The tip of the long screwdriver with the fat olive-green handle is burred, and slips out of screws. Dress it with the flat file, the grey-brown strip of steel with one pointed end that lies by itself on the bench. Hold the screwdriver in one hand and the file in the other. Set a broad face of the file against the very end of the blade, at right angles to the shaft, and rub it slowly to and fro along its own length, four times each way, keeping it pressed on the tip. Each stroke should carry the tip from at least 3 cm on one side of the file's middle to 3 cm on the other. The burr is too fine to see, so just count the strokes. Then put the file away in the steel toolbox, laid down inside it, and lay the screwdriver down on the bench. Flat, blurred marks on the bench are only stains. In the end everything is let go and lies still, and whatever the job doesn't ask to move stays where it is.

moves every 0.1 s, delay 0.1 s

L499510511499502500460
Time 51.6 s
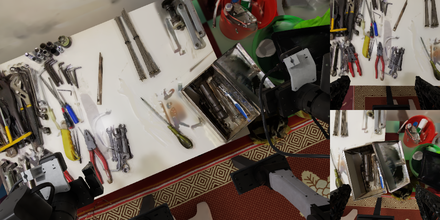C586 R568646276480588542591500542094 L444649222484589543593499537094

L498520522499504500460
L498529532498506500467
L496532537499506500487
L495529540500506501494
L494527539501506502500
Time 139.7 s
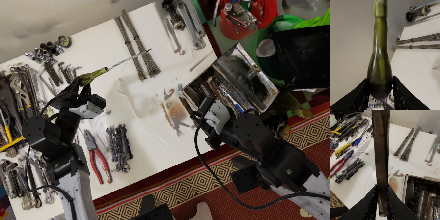C586 R520662257431561538558515580014 L442668283518536592556573461033

R515518493484499489490 L499521485482478489490
R515518493484498488490 L499519485482478490490
R515517493484498488490 L498517485482478490490
R516518492484498488490 L497513486483479490490
R516518491484498488490 L495509488484479491490
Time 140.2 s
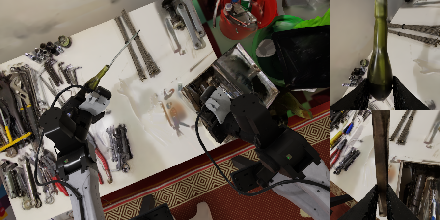C586 R525666260441576529563520575014 L444680280505557582575552460033

R517518490484498488490 L495508490485479491490
R517518490483498489490 L496514490484479491490
R517517490483498489490 L497521489482479490490
R517517489483498488490 L497527488480479489490
R517517488483497488490 L497528487480479489490
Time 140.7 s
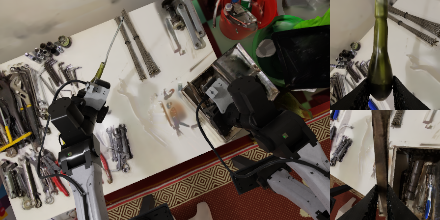C586 R530670262452586518568523570014 L444683279496569572587537469033

R519519488482498488490 L497526486480479489490
R522521489481498488490 L498525486481479490490
R522522488481499488490 L499528485480480490490
R521521487481498488490 L500531484480480490490
R518520485481498488490 L501534483479480489490
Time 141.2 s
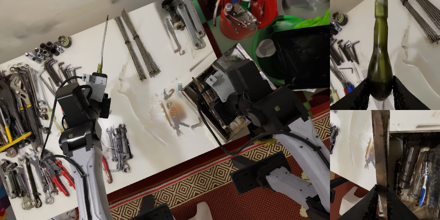C586 R536677265465594504572525564014 L445693277493585552598516486033

R517520485481499488490 L501535482479480489490
R516520484481498487490 L501532483479480490490
R516519483481498487490 L501529483479481490490
R514513482484498489490 L501520484484486493490
R514512481487498490490 L501518483486491496490
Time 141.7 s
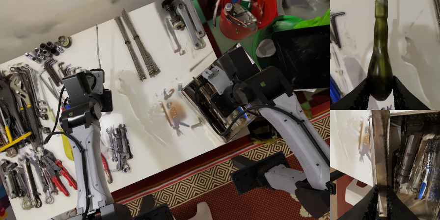C586 R538683267475596488575527560014 L446705276497595532600501507032

R513512481488497491490 L501517482488495498490
R512513482489497491490 L500517486489497499490
R512513483489497492490 L500517487490498500490
R511512482490497492490 L500515488490499500490
R511510482490497492490 L500514488491499500490
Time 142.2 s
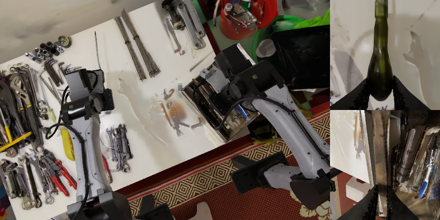C586 R539687266479596483576527560014 L446710274500597524599497514032

R511511482490497492490 L499513489491499500490
R511512482489497492490 L499513487491499500490
R511510482490497493490 L499511488492500501490
R511507481491498493490 L499508487492500501490
R511504481492498494490 L499506487493500501490
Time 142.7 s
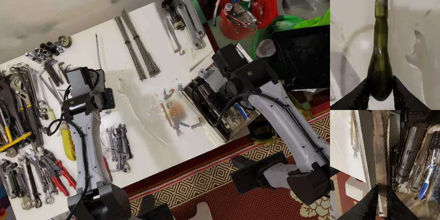C586 R539690267481596480576528559014 L447713274501598520599496515032

R511504481492498494490 L499505488494500501490
R511504481492498494490 L500505488494501501490
R511504481492498494490 L500505488494501501490
R511504482492498494490 L500505489494501501490
R510504484493499495490 L500504492496501501490
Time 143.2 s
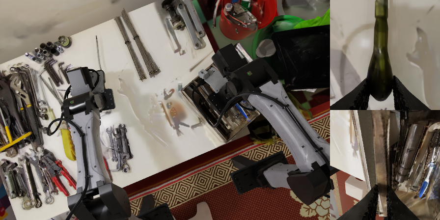C586 R540690266482596479576527559014 L447713273501598518599496516032

R507504487494499496490 L500503495
R505504491496499497490 L500501497
R502502495
R500501498
hold
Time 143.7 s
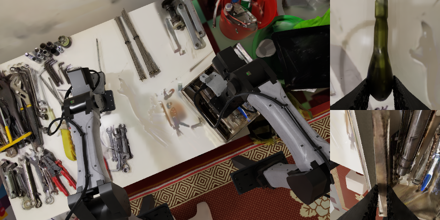C586 R542690262486595473576527559015 L446714272500599515599498516032

hold
hold
hold
hold
hold
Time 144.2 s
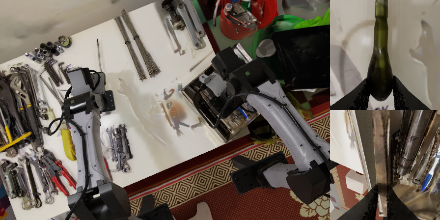C586 R542691262487595473576527559015 L446714271500599515599498515032

hold
L500498501
L500498502
L500498502
R498503501 L499498502
R496505501501501501490 L499498502
R496506501 L499498501
R496508502 L499498501
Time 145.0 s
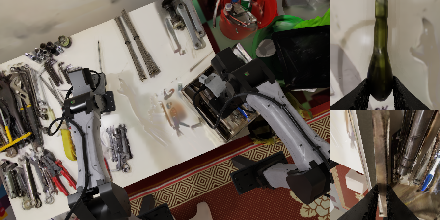C586 R542691262487595472576527559015 L447715271500599514599498515032

R495509504502501502490 L499498501
R494509505502501503490 L500498501
R493510506503501503490 L500498501
R492511506503502503490 L500498501
R492510506503502503490 L500498501
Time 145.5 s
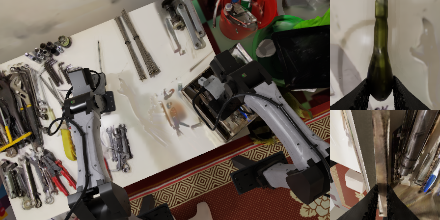C586 R542693260488595471576528559015 L447715271500599514599498515032

R492510506503502503490 L500498501
R492510507503502503490 L500498501
R492510506502502503490 L500498501
R492511506502502503490
R492511506502503503490 L500498501
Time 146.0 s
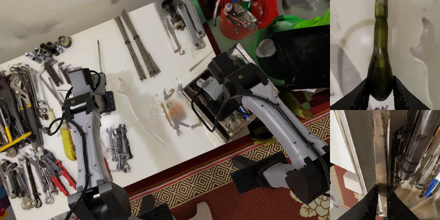C586 R542696260488595471575528560015 L447715271500599514599498515032

R492510506503503503490 L499498501
R492510506503503503490
R492510506503502503490
R492509506503502503490 L499498501
R492510506502503503490
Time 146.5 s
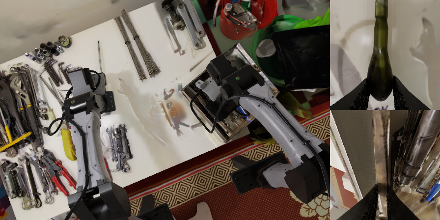C586 R541700260489595471575527560015 L447715271500599514599498515032

R492511506502503503490
R492510505502503503490
R492510505502503503490
R492510505503503503490
R492510505503503503490
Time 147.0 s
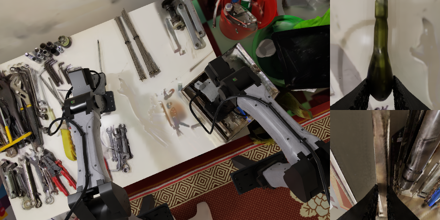C586 R541703259489595471575527560015 L447715271500599514599498515032

R492510505502502503490
R492510506502502504490
R492510507502503504490
R492510506503503504490
R492510506503503504490
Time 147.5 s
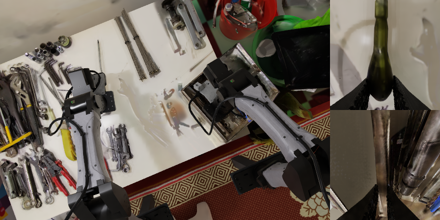C586 R541706259489595471575527560015 L447715271500599514599498515032

R492510506502502504490
R492510506502502504490
R492510506502502504490
R492509505502502504490
R492509506502502504490
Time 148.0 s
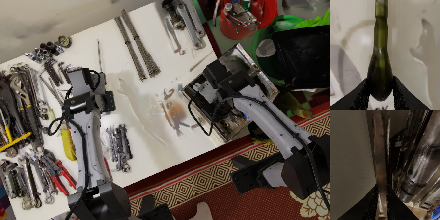C586 R541709259489595471576527560015 L447715271500599514599498515032

R492508506502502504490
R492509505502502504490
R492508505502502504490
R492508505502502504490
R492508505502502504490
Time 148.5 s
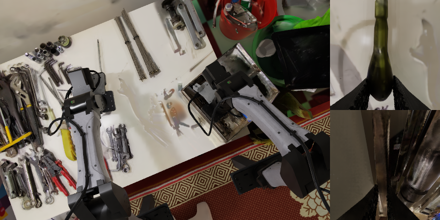C586 R541712259489595471575527560015 L447715271500599515599498515032

R492509505502502504490
R492509505502502503490
R492507505502502504490
R492505505502503504490
R493503505502503504490
